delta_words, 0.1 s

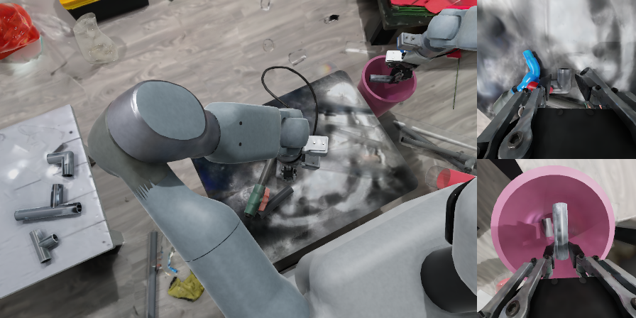R 547 995 624, -4 99 10, 14 -10 99, 25. L 154 907 255, 18 98 -2, -12 1 -99, 46. Camera 1215, 0 95 31, 100 0 0

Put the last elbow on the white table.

R right 2 down 34 near 1 tipaway 0 close 10 L right 3 down 16 near 1 tipaway 0 close 4
